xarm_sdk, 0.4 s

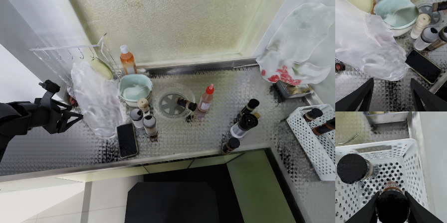R 469 -637 101, 50 -1 -87, 1 -100 1, 38. L 461 341 201, 53 -37 -77, -57 -82 0, 56. Base. Camera 218 25 639, 49 0 -87, 0 -100 0
right.set_servo_cartesian([468.8, -637.3, 100.7, 179.2, -30.0, 0.8])
right.set_gripper_position(320)
left.set_servo_cartesian([461.0, 341.1, 201.2, 179.6, -40.1, -34.4])
left.set_gripper_position(472)
base.move(0.0, 0.0, 0.0)

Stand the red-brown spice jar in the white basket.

right.set_servo_cartesian([468.8, -635.5, 94.9, 179.7, -29.8, 0.3])
right.set_gripper_position(0)
left.set_servo_cartesian([461.2, 341.2, 201.3, 179.6, -40.1, -34.4])
left.set_gripper_position(474)
